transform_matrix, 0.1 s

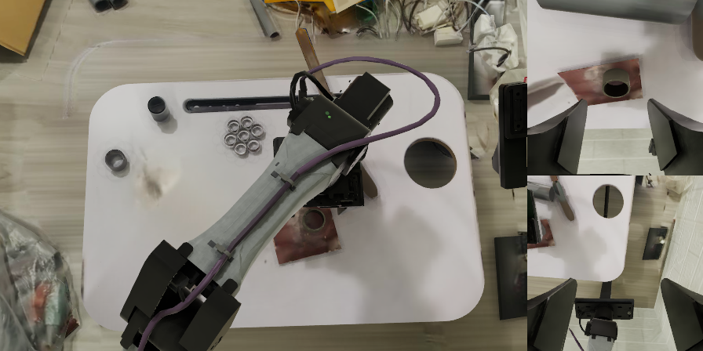R 278 -292 301, 47 1 -88, 2 -100 0, 87. L 294 -71 58, 4 -1 -100, -6 -100 0, 64. Camera 119 23 930, 25 -3 -97, -10 -99 0
right matrix: 0.883 0.021 0.468 0.278 0.016 -1.000 0.014 -0.292 0.468 -0.005 -0.884 0.301; gripper: 0.087
left matrix: 0.997 -0.062 0.036 0.294 -0.062 -0.998 -0.007 -0.071 0.036 0.005 -0.999 0.058; gripper: 0.064

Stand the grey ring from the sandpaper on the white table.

left matrix: 0.998 -0.061 -0.003 0.286 -0.060 -0.998 0.006 -0.069 -0.003 -0.006 -1.000 0.055
